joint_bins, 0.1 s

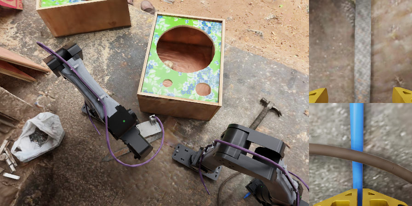R joints -94 90 44 -41 -8 -68, 6 -477 18, 13 -7 -99, -43 -90 1, 0. L joints -109 76 50 -60 -12 -70, -38 13 93, 17 -13 -98, -62 -79 0, 50. Camera -166 -124 866, 35 18 -92, 46 -89 0

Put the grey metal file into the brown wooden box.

128 127 127 129 128 128 0 128 128 128 129 128 128 136
